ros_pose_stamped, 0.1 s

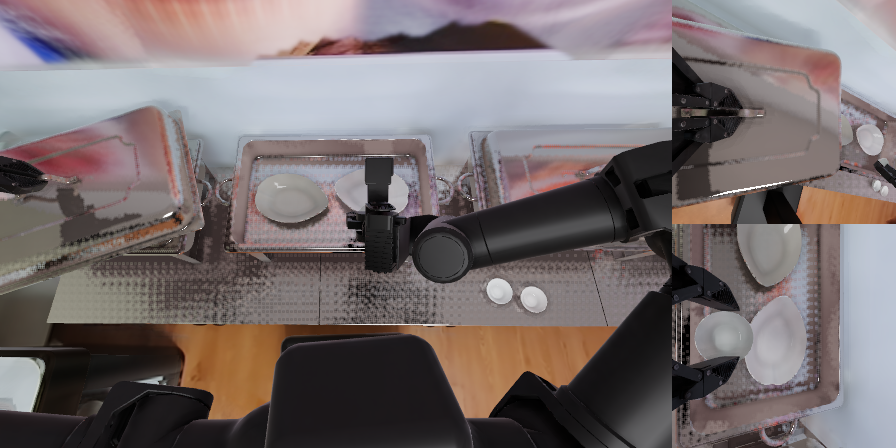R 397 -59 246, 48 0 -88, -1 -100 -1, 64. L 405 575 420, 16 -44 -88, -94 -33 0, 10. Camera 147 6 903, 33 3 -94, 0 -100 -3
right_pose: {position: {x: 0.3969, y: -0.0588, z: 0.2459}, orientation: {x: -0.969, y: 0.004, z: -0.248, w: 0.003}}
right_gripper: {position: 0.0635}
left_pose: {position: {x: 0.4050, y: 0.5746, z: 0.4200}, orientation: {x: 0.791, y: -0.561, z: 0.199, w: 0.140}}
left_gripper: {position: 0.0102}

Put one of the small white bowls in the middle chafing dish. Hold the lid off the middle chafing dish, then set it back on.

right_pose: {position: {x: 0.4083, y: -0.0191, z: 0.2030}, orientation: {x: -0.971, y: 0.003, z: -0.241, w: 0.002}}
right_gripper: {position: 0.0526}
left_pose: {position: {x: 0.4051, y: 0.5746, z: 0.4201}, orientation: {x: 0.792, y: -0.560, z: 0.199, w: 0.140}}
left_gripper: {position: 0.0000}
